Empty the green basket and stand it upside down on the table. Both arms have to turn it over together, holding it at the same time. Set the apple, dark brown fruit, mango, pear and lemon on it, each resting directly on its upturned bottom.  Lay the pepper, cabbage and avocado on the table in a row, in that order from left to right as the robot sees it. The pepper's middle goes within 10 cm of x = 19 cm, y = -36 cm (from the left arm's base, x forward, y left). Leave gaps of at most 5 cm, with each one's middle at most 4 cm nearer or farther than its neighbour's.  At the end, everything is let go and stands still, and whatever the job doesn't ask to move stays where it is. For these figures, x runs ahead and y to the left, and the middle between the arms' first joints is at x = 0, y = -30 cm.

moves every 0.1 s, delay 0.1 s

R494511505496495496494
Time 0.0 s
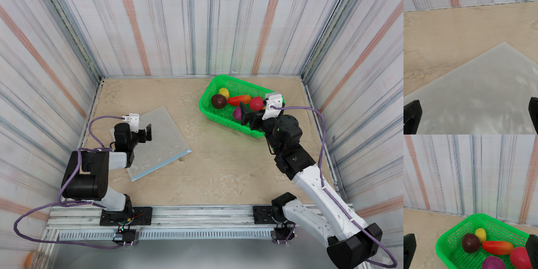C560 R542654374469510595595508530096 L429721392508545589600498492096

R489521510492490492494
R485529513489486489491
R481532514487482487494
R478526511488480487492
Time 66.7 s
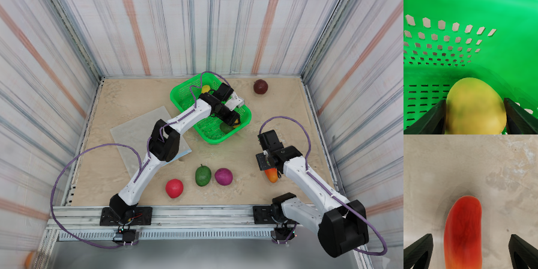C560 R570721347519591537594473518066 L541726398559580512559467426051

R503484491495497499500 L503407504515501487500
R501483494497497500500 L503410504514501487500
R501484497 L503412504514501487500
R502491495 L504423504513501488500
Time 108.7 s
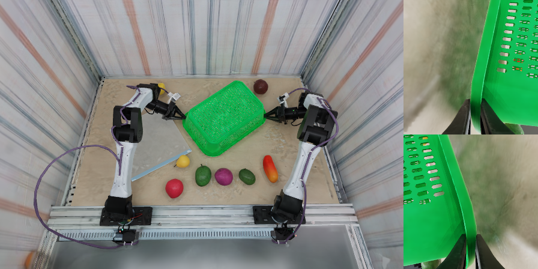C560 R574730407411544515545589506009 L480729404588544481540411477009

R505504498493504506493 L509506502492498496491
R505504498493504506493 L509506502491498497491
R505502498494504506493 L509505502493498496491
R505499498495504506493 L509503503494498496491
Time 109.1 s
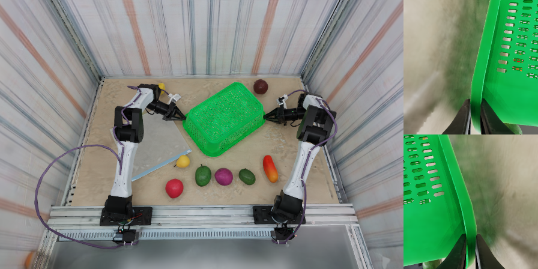C560 R574732407411544514545590502009 L480731404587544479541411480009

R505497498496504506493 L509501503495498496491
R505496499496504505493 L509501503495498496491
R505496498497504505493 L509501503496498496491
R505496498497504505493 L509501502496498496491
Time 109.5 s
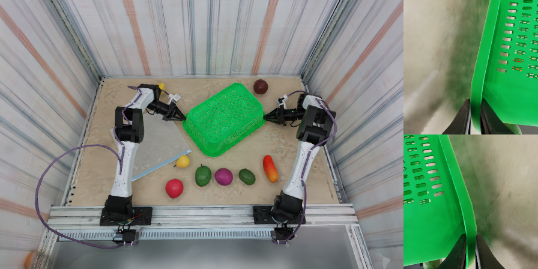C560 R574733407411544514544590501008 L480731404587544479541411481009

R504496498497504505493 L508500502496498496491
R503496499497503505493 L506500503497498496491
R500495500498503505493 L504498503498498496491
R498495500499502505493 L501497503499498497491
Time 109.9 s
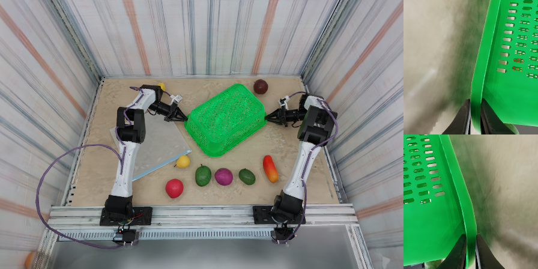C560 R576734406411544514544590498008 L482732404588542477540410485009

R496493501500501504493 L500495504501498497491
R496494501500501504493 L500495504
R495495500 L499496503
R495496500 L499497502
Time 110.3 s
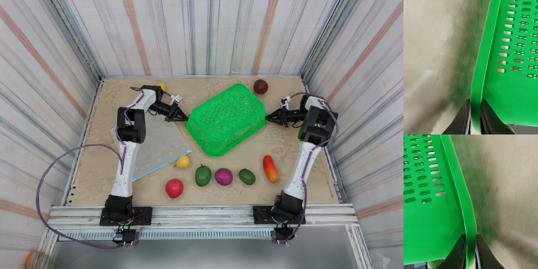C560 R577733407410542516542591498008 L483732404589541478539409486009

R495497499 L499497501
R496497499 L500498500
R497498499 L500497500
R497498498 L500497500
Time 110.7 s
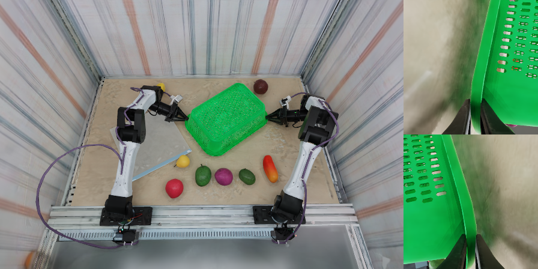C560 R577732407410541517541591497008 L483732404589540479538408487009

R497499499 L500496500
R498499499 L500496501
R498499499 L499496501
R498500499 L499496501
R498500499 L499496501
R498500499 L500497501
R498500499 L500497501
L500497501
L499497501
L499497501
L500497501
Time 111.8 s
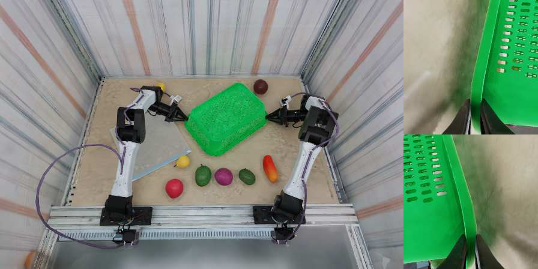C560 R576732407410540517540592497008 L482732404589539479537408487009

L500498500
hold
R499501498
R500501498
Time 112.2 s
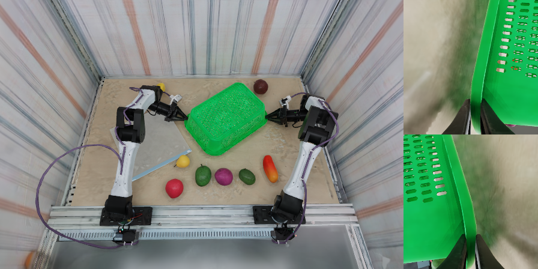C560 R576731407410539517539592497008 L482731405589540479538408486009

R500501498
R500501499
R500501499500499499514 L500501500501501501514
R500501499500499499512 L500501500501501501510
R500502499500499499510 L500501500500501501508
R503503503504499497500
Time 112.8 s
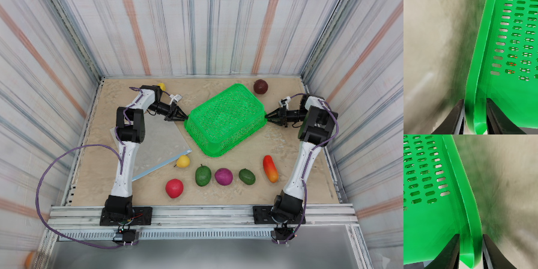C560 R575731406409538515538592493019 L482731405589541480538409483020

R503504504505499497500
R503504504505499497500 L501500498496500500500
R510504503505501497500 L494501499495498500500
R517504502505503497500 L488503500495496500500
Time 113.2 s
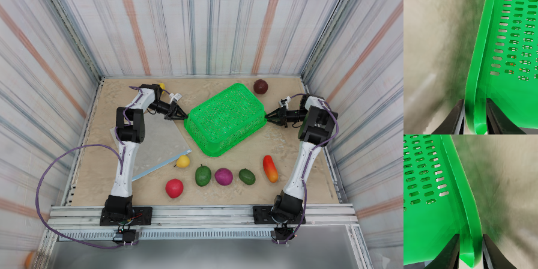C560 R575731406409538515538592493020 L482730406589541480538409481020

R522504500504504497500 L482505500495495500500
R527503500504505497500 L479506500495494500500
R530501500505506497500 L476504503496494499500
R531501500505506497500 L476500506498493499500
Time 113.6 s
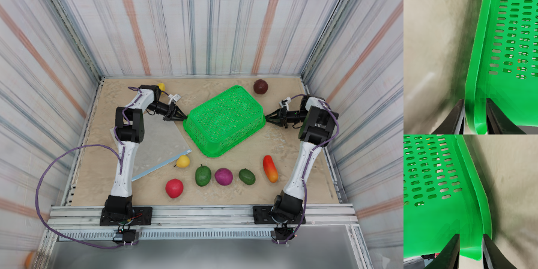C560 R577732405409538516537592492020 L480732405589541480539409485020

R528499499505505497500 L479497505499494499500
R524497500505504497500 L483496503499495499500
R521493500505504496500 L485493503499496499500
R520488500505504497500 L486492502498496499500
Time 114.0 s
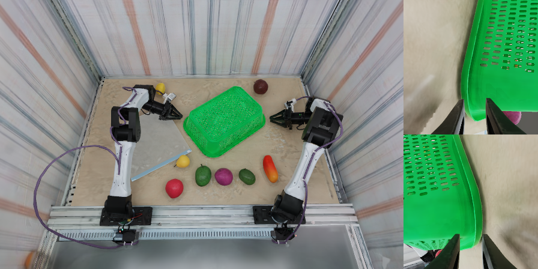C560 R582732405410538520537592490020 L475730407590541484539409486020

R516477490506503492505 L488483489501498502504
R512464481508502487505 L490472476505500505500
R509463473510501481510 L491473464510503508511
R511470473513501475508 L492483463516505511509
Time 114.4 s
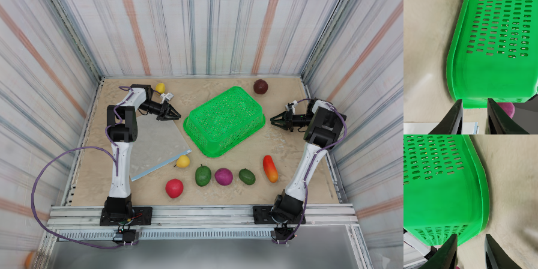C560 R580725398411540521539591489028 L473721400590542485540410484026

R513485478512501475500 L492500468515505511505
R514497477511501475508 L493513466514505513509
R514502477511501474508 L495517464514506514509
R513501478510501475500 L495514466514505514505
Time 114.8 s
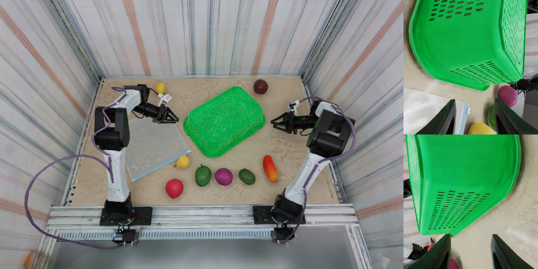C560 R577720386418553522553585495039 L472716387585551487546416471039

R514496480512501473508 L494508468516506514509
R515495481513501472508 L493507468517505514509
R513497481511501474500 L493510469515505513505
R512497481511501474508 L493511467515505514509
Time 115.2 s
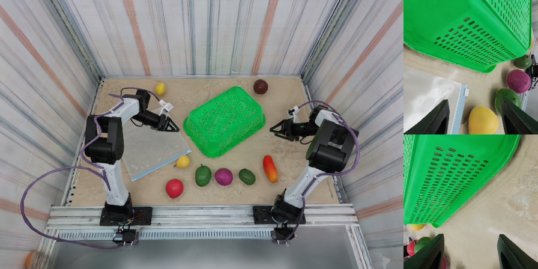C560 R576718377427564525566576500047 L472714376580559490550425457047

R511497480511501473508 L493510467515505514509
R512498481510501474500 L492511469514504514505
R513495481510502474508 L492510468514504514508
R514496481511502473508 L492510467515504515508
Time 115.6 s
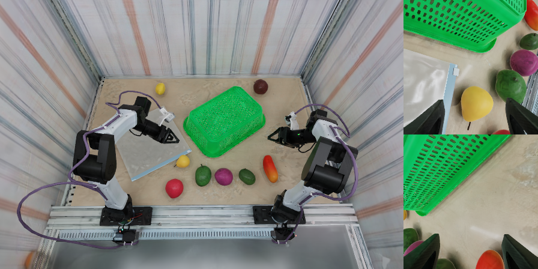C560 R573716366440575528579561506058 L472712362573568494553438443058

R513497482510503475500 L492512469513503514505
R513496481510503474508 L492510469514503514509
R513495480510503474508 L491510470514502514509
R514496482509503475500 L491511472512501514505
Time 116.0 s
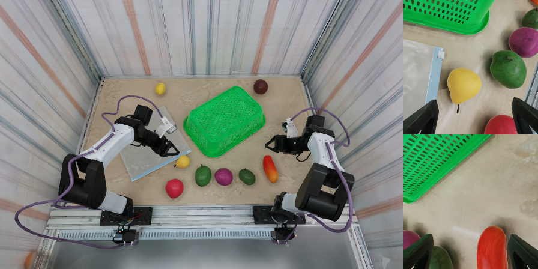C560 R571714356453583531588546511069 L472710348566575499553452430070

R514495480509504475508 L490510471513500514509
R514495477508505475508 L490510471513500515509
R513497477506506477500 L489512473511499515505
R514495476507506476508 L489510473511498515509
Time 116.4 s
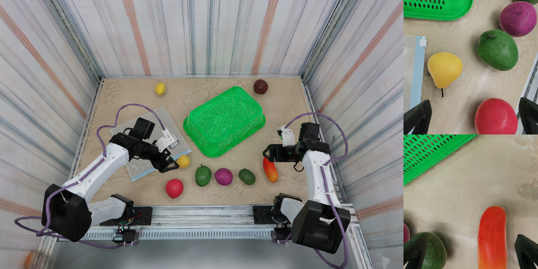C560 R569712348466587536594531516077 L472708337561579506550467420078

R515496477506507477508 L487513473509496515509
R515496478506508477505 L485515472508495515505
R518497487505509482500 L485516485505492513500
R521499498504510487500 L485516492504491513509
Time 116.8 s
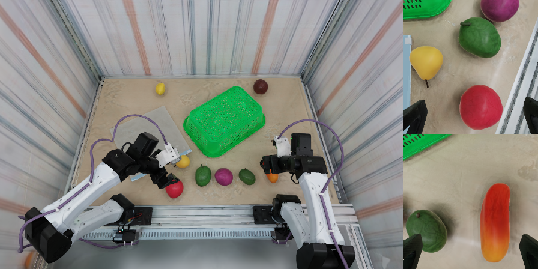C560 R565710337478589540597514522085 L472705324557581513545483412087

R523501506504511490500 L486517496503491513509
R520499510505509491500 L488516494504492512505
R518497511506508492500 L488514496505492510500
R517496512507508493500 L488514500504491509500
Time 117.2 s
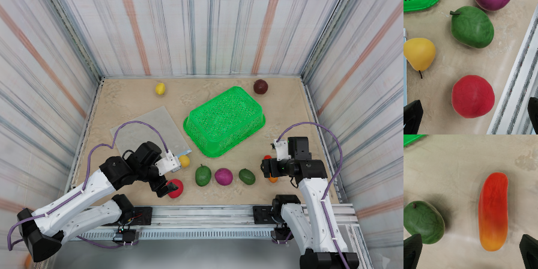C560 R567711335482591538598511518085 L472706319552584515545488411094

R517496512507507493500 L489514503504491508500
R514496512507506494500 L490513504504491508500
R511495512507505495500 L491513503504492508500
R508495511506503497500 L491512503505492508500
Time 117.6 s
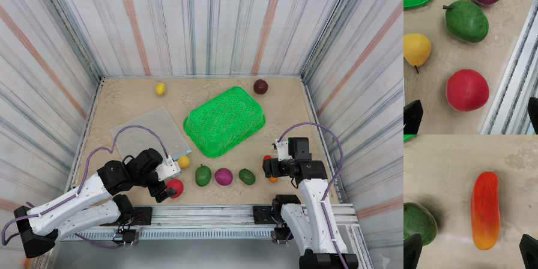C560 R570711336488591541599506514085 L471706315550585517544492411094

R504496508504502498500 L492512506504491507500
R502498505 L492511510504491506500
R500499502 L493511513503490505500
L494510513503491504500
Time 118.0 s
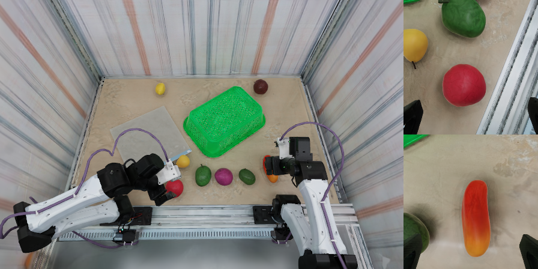C560 R571710339491589545599504512085 L470706313547586518545494411094

R498500499 L495510512503492504500
R498500499 L495510512503493504500
L496509511503494503500
L498505509503495502500
